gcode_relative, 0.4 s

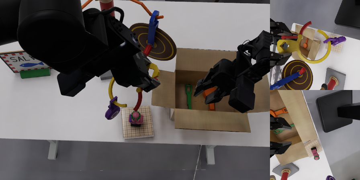R 441 -136 176, -16 45 -88, 33 87 38, 33. L 411 25 332, 21 -47 -86, 91 40 0, 45. Camera 137 33 861, 40 4 -91, 9 -100 0

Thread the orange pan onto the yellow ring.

T1 G91 G1 X16.8 Y-33.5 Z-11.6 A-12.8 B-5.5 C10.1 S27.7
T2 G91 G1 X0.0 Y0.0 Z0.0 A0.0 B0.0 C0.0 S0.0
